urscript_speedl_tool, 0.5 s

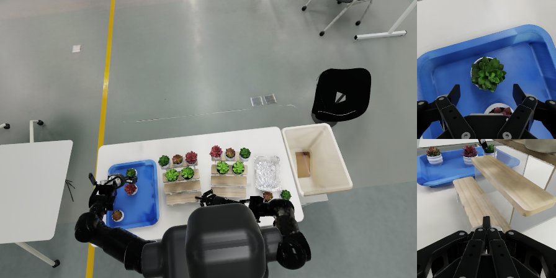R -78 1288 229, -86 42 29, 32 0 95, 0. L -479 1286 351, 6 91 42, 99 0 -14, 83. Camera 1356, -1 91 41, 100 1 0

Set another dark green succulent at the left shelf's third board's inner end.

speedl(in_tool([0.000, 0.000, 0.000, 0.00, 0.00, 0.00]), a=5) # right
rq_move(255) # right
speedl(in_tool([0.000, 0.000, 0.067, -0.01, 0.16, 0.01]), a=5) # left
rq_move(30) # left
